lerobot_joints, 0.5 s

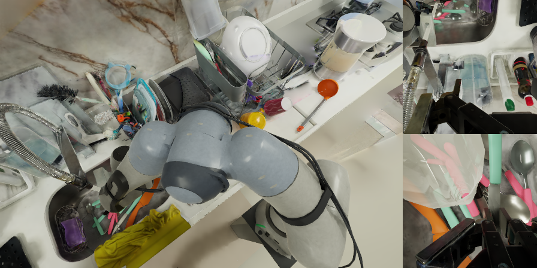R joints 31 53 13 -106 30 171 104, 481 155 86, 4 35 -93, 99 -11 0, 16. L joints 5 -63 5 -159 2 125 9, 346 352 594, 48 2 -88, 2 100 3, 88. Camera 131 -47 1014, 36 -26 -90, -58 -81 0
{"right_j1.pos": 30.5, "right_j2.pos": 53.1, "right_j3.pos": 13.0, "right_j4.pos": -106.0, "right_j5.pos": 29.8, "right_j6.pos": 171.4, "right_j7.pos": 104.4, "right_grip.pos": 18, "left_j1.pos": 4.6, "left_j2.pos": -63.3, "left_j3.pos": 5.5, "left_j4.pos": -158.7, "left_j5.pos": 1.9, "left_j6.pos": 124.7, "left_j7.pos": 9.0, "left_grip.pos": 100}

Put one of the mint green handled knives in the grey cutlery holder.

{"right_j1.pos": 30.0, "right_j2.pos": 53.5, "right_j3.pos": 13.3, "right_j4.pos": -105.5, "right_j5.pos": 29.9, "right_j6.pos": 171.4, "right_j7.pos": 103.4, "right_grip.pos": 0, "left_j1.pos": 4.6, "left_j2.pos": -63.3, "left_j3.pos": 5.5, "left_j4.pos": -158.7, "left_j5.pos": 1.9, "left_j6.pos": 124.7, "left_j7.pos": 9.0, "left_grip.pos": 100}
